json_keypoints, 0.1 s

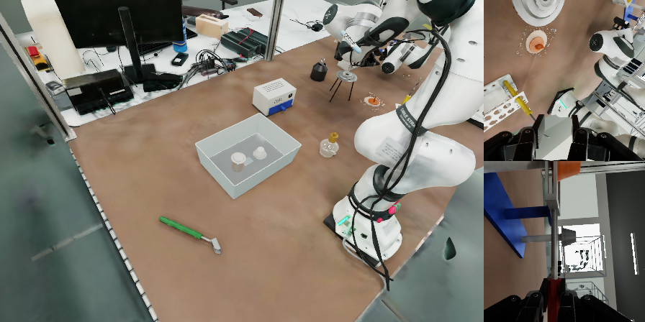R 500 -697 96, 22 -97 -1, -5 -2 100, 16. L 369 10 286, -31 -80 -52, 43 -60 67, 38. Camera -57 1133 788, 48 -45 -76, -62 -78 7
{"right": {"points": [473.4, -580.3, 97.4, 501.4, -696.8, 78.1, 499.4, -697.6, 114.5]}, "left": {"points": [405.4, 106.2, 348.2, 381.0, -7.0, 305.4, 356.2, 27.8, 266.5]}}

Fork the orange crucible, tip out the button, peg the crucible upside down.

{"right": {"points": [451.6, -579.9, 105.6, 479.5, -696.4, 93.5, 478.7, -696.9, 113.5]}, "left": {"points": [343.5, 106.1, 369.0, 332.3, -6.8, 320.4, 297.5, 25.5, 287.6]}}
